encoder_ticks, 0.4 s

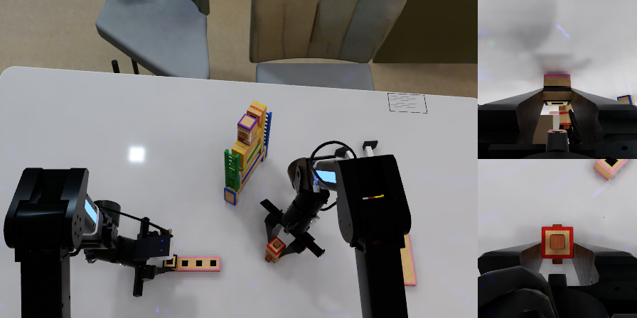R joints 9 147 92 -49 -22 53, 344 -116 32, -34 38 -86, 75 67 0, 31. L joints -1 145 63 -6 48 92, 323 126 23, -1 -71 -70, 100 -4 3, 31. Camera 6 -11 1023, 50 -2 -86, -4 -100 1
2154,3725,3097,1489,1801,2646,31,2037,3695,2761,1982,2598,3100,31

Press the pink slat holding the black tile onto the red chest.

2156,3712,3097,1477,1804,2646,0,2034,3704,2764,1989,2592,3096,0
